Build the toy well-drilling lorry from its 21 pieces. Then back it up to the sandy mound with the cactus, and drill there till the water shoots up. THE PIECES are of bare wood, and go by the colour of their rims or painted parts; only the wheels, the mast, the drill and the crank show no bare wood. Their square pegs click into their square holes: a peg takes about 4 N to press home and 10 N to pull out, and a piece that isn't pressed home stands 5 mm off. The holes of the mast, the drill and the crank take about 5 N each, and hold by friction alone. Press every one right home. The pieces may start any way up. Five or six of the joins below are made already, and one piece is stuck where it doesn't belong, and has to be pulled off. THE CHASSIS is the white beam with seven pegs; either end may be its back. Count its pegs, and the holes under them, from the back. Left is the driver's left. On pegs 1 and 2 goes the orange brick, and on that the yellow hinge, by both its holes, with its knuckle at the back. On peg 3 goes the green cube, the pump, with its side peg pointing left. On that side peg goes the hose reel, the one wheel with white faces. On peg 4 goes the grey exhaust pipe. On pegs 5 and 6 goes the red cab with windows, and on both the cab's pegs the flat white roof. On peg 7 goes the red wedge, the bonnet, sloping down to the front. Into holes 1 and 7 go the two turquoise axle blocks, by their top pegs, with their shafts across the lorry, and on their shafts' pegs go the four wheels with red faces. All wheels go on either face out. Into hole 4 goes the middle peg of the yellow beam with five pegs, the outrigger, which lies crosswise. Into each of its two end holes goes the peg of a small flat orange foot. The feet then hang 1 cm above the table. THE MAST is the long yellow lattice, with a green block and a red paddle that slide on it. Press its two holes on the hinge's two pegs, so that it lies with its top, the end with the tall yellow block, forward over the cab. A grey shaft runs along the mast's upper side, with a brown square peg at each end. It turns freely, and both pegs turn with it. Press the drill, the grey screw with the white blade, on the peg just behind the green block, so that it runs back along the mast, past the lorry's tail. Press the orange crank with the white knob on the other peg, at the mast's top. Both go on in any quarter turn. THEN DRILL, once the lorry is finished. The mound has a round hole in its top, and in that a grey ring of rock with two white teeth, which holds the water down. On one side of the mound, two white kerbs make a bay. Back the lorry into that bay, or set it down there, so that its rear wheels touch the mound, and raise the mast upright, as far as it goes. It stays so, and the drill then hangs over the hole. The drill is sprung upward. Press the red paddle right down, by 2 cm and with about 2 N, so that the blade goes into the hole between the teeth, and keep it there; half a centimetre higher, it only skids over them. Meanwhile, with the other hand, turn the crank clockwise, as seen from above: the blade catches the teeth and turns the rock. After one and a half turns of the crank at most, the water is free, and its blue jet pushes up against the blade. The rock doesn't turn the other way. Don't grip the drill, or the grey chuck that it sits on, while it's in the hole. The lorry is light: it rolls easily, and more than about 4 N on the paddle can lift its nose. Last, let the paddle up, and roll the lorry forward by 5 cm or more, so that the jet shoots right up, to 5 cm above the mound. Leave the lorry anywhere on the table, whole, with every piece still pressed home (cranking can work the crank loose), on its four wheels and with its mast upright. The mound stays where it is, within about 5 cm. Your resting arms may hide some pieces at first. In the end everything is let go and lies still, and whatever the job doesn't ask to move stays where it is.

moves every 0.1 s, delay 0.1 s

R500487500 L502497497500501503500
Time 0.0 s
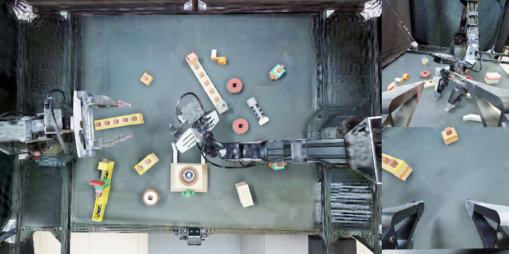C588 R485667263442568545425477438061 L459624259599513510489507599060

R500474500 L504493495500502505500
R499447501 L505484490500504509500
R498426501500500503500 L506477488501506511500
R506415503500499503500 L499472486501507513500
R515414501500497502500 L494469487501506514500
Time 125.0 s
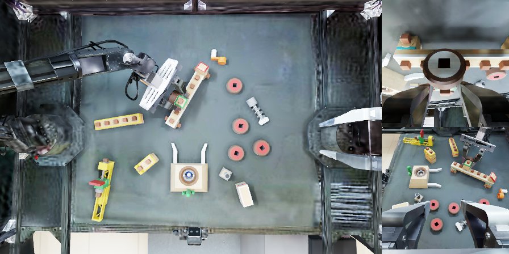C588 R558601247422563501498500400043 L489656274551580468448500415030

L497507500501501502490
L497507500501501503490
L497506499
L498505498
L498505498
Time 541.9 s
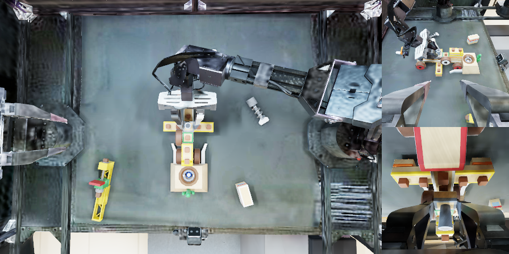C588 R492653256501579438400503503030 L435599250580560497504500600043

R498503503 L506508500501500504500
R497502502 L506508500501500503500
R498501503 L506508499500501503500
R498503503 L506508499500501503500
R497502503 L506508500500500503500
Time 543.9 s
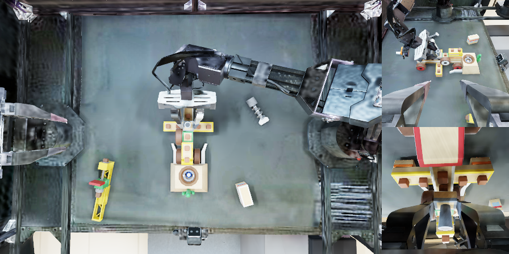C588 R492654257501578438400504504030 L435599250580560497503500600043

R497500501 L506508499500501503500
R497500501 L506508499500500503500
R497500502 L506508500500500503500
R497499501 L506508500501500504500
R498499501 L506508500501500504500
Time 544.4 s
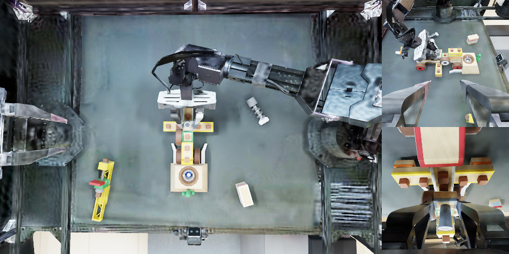C588 R492654257501578438400504504030 L435599250580560497503500600043

R498500501 L506508500501500503500
R498500501 L506508499501501503500
R498499502 L506508499501501503500
R498500501 L506508499501501503500
R497500501500500502490 L506508499501501503500
R496499501 L506508499501501504500
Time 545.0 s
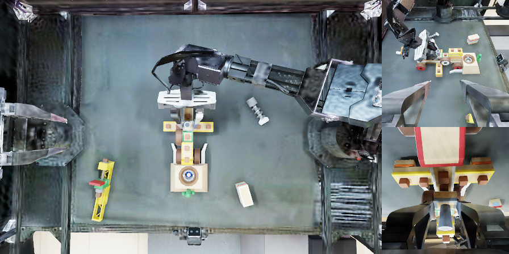C588 R492654257501578438400504504030 L435599250580560497503500600043

R497500502 L506508499500501503500
R497500501 L506508500501501503500
R498500501 L506508500500500504500
R498500502 L506508500500500503500
R498501501 L506508500501500503500
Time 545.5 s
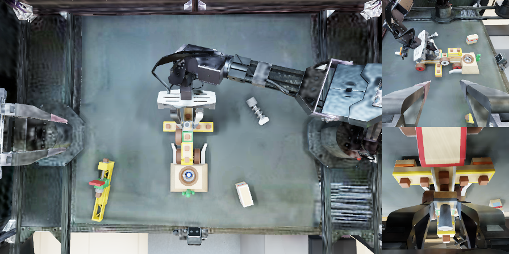C588 R492654257500578438400503503030 L435599250580560497504500600043

R499501501 L506508501501500504500
L506509500501500504500
L506508499500500503500
L506508500501500503500
L506508499501501504500
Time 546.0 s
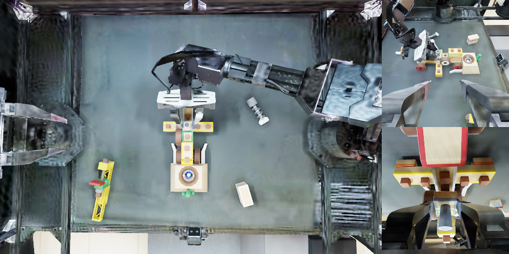C588 R492654257500578438400503503030 L435599250580560497503500600043

L506508499501501503500
L506508499500501503500
L506508499501501503500
L505508500501500504500
L506509500501500504500
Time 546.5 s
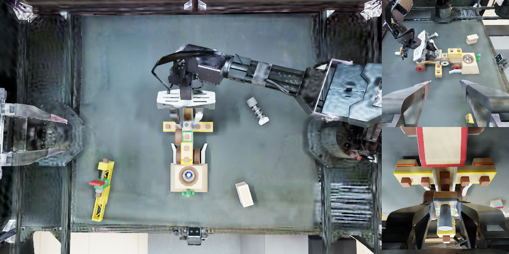C588 R491654257500578438400502503030 L435599250580560497504500600043

L506508499501500503500
L506508499500501503500
L506508498500501503500
L506508500500500503500
L506508500501500504500
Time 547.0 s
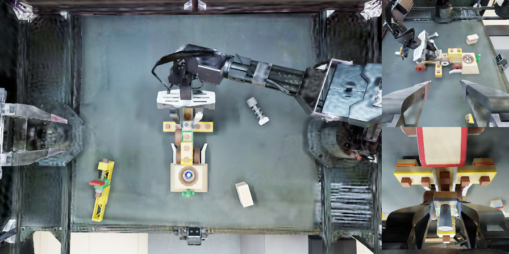C588 R491654257499578438400502504030 L435599250580560497504500600043

L506508500501500504500
L506509499501501504500
L506508499500501503500
L506509499500500504500
L506507500501500503500
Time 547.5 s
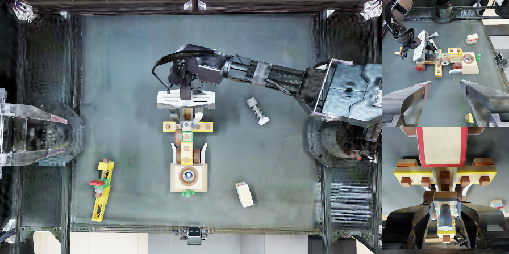C588 R491654257499578438400502504030 L435599250580560497504500600043

L506508500501500503500
L506508499501501503500
L506508499500501503500
L506508499500501503500
L505508500500500504500
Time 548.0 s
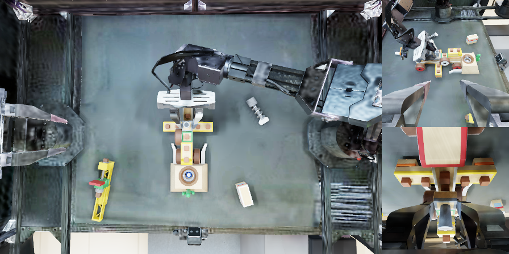C588 R491654257499578438400502504030 L435599249580560497504500600043

L506508500501500504500
L506508500501500503500
L506508500501500503500
L506508499500501503500
L506508499500501504500
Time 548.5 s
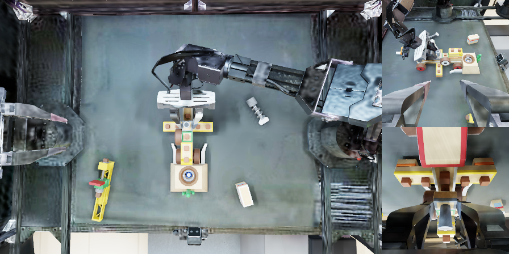C588 R491654257499578438400502504030 L435599250580560497504500600043

R501500500 L506508500501500504500
R502500501 L506508500501500503500
L506508499501500503500
L506508499501500503500
L506508499501501503500
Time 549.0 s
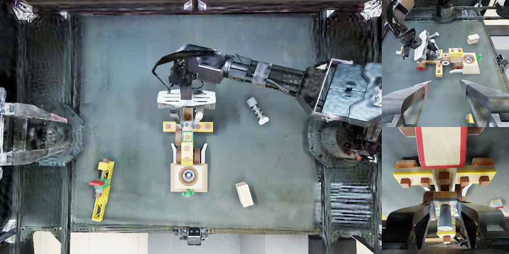C588 R492654257500578437400503504030 L435599250580560498503500600043

L506508499500501503500
R501500500 L506508500500500503500
L506508500500500504500
R501498500 L506508499501501503500
R500498501 L506509500501500504500
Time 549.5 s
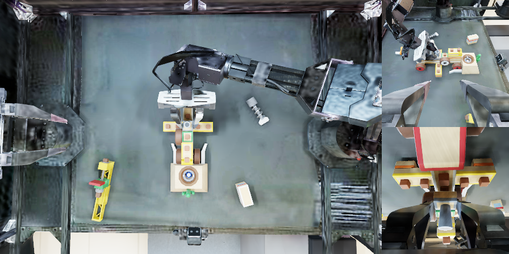C588 R492655257500578437400503504030 L435599250580560497504500600043

L506508500501500503500
R500497500 L506508500501501504500
L506508499501501504500
R500498501 L506508500500500503500
L506508500500500503500
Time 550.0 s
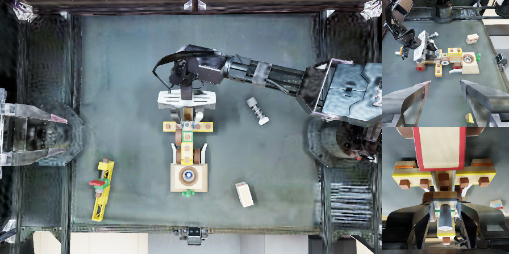C588 R492655257500578437400503504030 L435599250580560497504500600043

L506508500500500504500
R500498500 L506508500501500504500
R500498500 L506509500501500504500
L506508500501500503500
R500498500 L506508499501501503500
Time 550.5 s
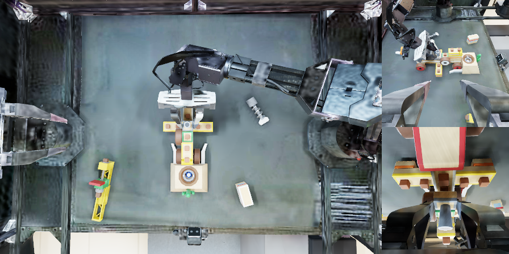C588 R492655257500578437400503504030 L435599250580560497503500600043

L506507499501501503500
R500498501 L506508499500501504500
R500499501 L506508499500501503500
R499499500 L506508500500500503500
R500501500 L506508501501500503500
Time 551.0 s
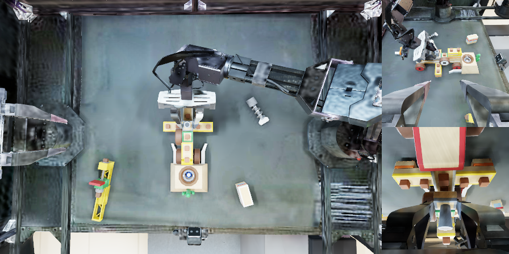C588 R492655257500578437400503504030 L435599250580560497504500600043

R499502500 L506508500501500504500
R499502500 L506508500501500503500
R500504500 L506509499501500504500
R501506501501499499490 L506508499501501503500
R502507501 L506508498501501503500
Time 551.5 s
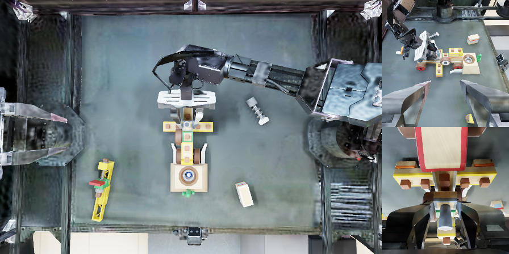C588 R492655257499578437400502504030 L435599250580560497503500600043

R502507501502500498490 L506508499500501503500
R502508501 L506508499500500504500
R502508501 L506508500501500504500
R502508501 L506508500501500503500
R502506502 L506507499501501503500
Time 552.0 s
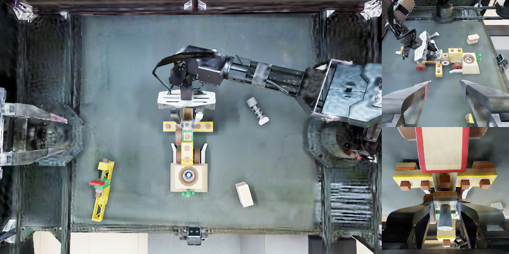C588 R492656257499579438400502503030 L435599250580560497503500600043

R502506501 L506509499500501504500
R502507502 L506508499500501503500
R502507502 L506508500501500503500
R502506501 L506508500501500503500
R503507501 L506508499501501504500
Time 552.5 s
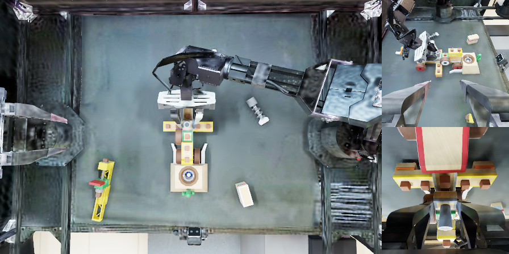C588 R492656257499579439400502503030 L435599250580560497504500600043

R503507502 L506508500500500503500
R502506501 L506508499500500503500
R502506501 L506508500501500503500
R502505501 L506508500501501504500
R502506501 L505508499501501504500
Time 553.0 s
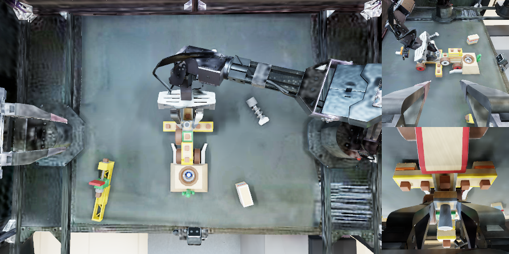C588 R492656257499579439400502503030 L435599250580560497504500600043

R502506501 L506509500500500504500
R502506501 L506507500500500503500
R502506502 L506508500500500503500
R502506501 L506507500501500503500
R503506501 L506508500501500503500
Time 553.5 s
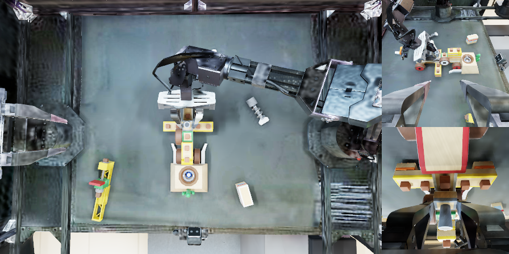C588 R492656257500579439400502503030 L435599250580560497504500600043

R502506501 L506509500501501504500
R502505502 L506508499501501503500
R502505501 L506508500501500503500
R502505501 L506508500501500503500
R502506502 L506508498500501503500
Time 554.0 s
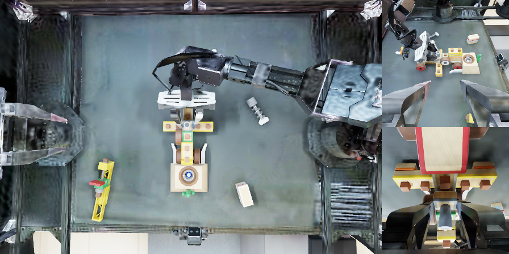C588 R492656257500579439400502503030 L435599250580560497503500600043

R502505501 L506508499500501503500
R503507503501500498490 L506508499500500504500
R504511504502500497490 L506508500501500504500
R505514505503499497490 L506508500501500503500
R506518507503499496490 L506507499501501503500
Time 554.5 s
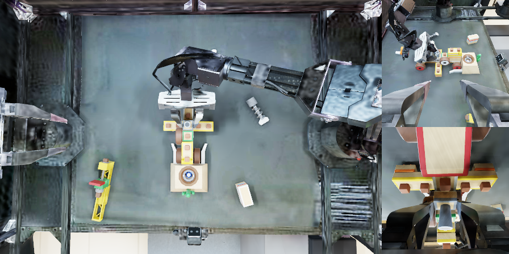C588 R492657257500580440400503503030 L435599250580560497504500600043

R508519508503499496490 L506508499500500503500
R509521507503499495490 L506508499500500503500
R509520508502499494490 L506508499501501503500
R511519509501500493490 L506508499501501503500
R508519508501500496490 L506509499501501504500
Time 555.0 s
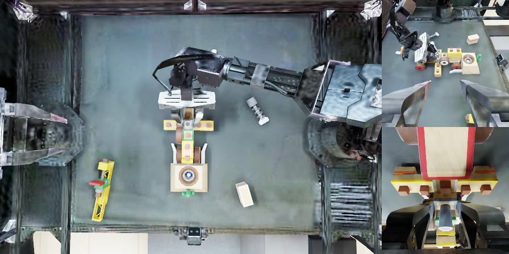C588 R492658258501581441400503502030 L435599250580560497503500600043

R505519508501500499490 L505508500501501504500
R508518504503499495490 L505508499500501503500
R510518501505500491490 L506508500501500503500
R507518503505500495490 L506507500501500503500
R504519504505500498490 L506508500501500504500
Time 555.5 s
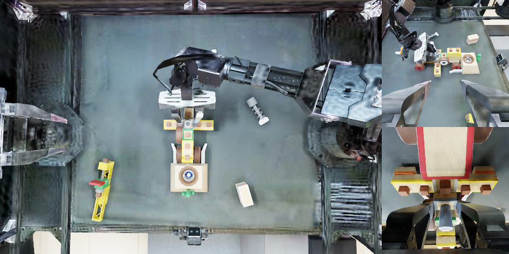C588 R492658258500581442400502503030 L435599250580560497504500600043

R506519505502499497490 L506508499500500503500
R508520506501499494490 L506508499500500503500
R504511503499500496490 L506508499501501504500
R501505500497500498490 L506508498501501503500
R499499498496501500490 L506508499501501503500
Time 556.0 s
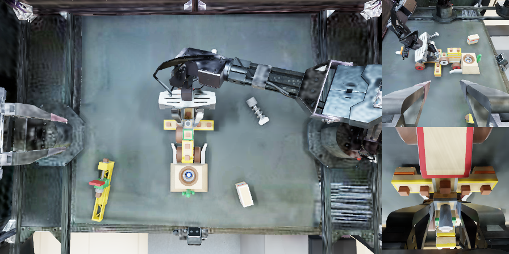C588 R492658258500581442400502503030 L435599250580560498503500600043

R497495496496501501490 L506508499501501503500
R497495497 L506508499500501503500
R498496498 L506508500501501504500
R498498499 L506508500501500503500
R498497499 L506508500501500503500
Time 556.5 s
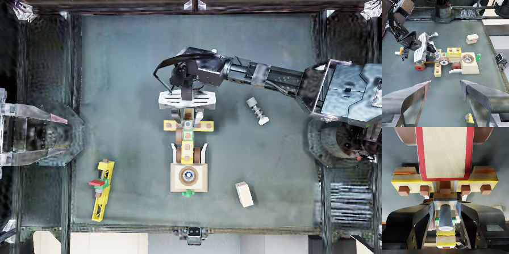C588 R492658258500580440400502503030 L435599250580560497504500600043

R498498499 L506508499500500504500
R498498499 L505508499500501504500
R498498499 L506508500500500503500
R498497499 L506508500501500503500
R498497499 L506509500501500504500
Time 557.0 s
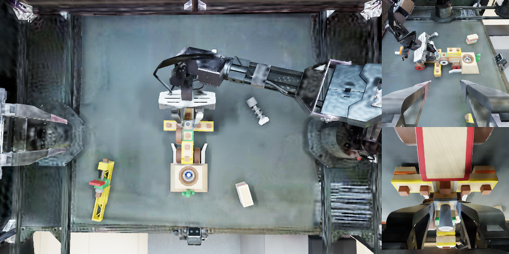C588 R492658257500580440400502503030 L435599250580560497504500600043

R498497500 L506508499501501504500
R499498499 L506508499500501503500
R498497499 L506508499500500503500
R498497499 L506508500501500503500
R498497499 L506508500501500503500
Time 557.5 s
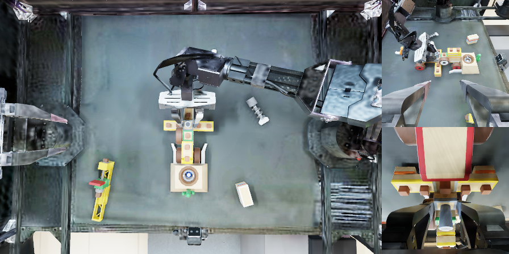C588 R492658257500580440400502503030 L435599250580560497503500600043

R498497500 L506508499501501504500
R499498499 L506508500500500504500
R498497499 L506508500500500503500
R498497499 L506508500501500503500
R498497500 L506508500501501503500
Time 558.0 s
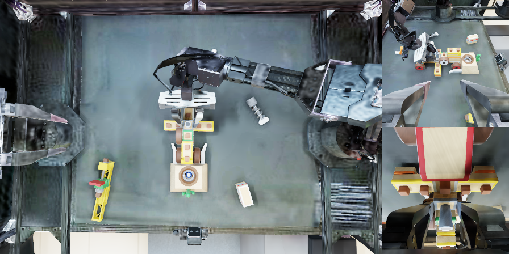C588 R492658257500580440400502503030 L435599250580560497503500600043

R498498499 L506508499501501503500
R498497500 L506508500501500504500
R498497499 L506508500501500504500
R498497499 L506508499501501503500
R498497499 L506508499501501503500
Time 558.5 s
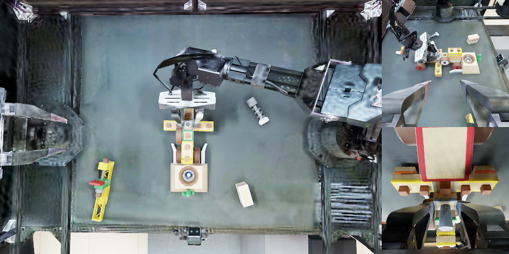C588 R492658257500580440400502503030 L435599250580560497503500600043

R498497499 L506508499500500503500
R499498500 L506508500501501504500
R499500501500500500490 L506508500501501503500
R498498500500500500514 L506508500501500503500
R498497499499501500514 L506507500500500503500
R498497499499501500512 L506508499501500503500
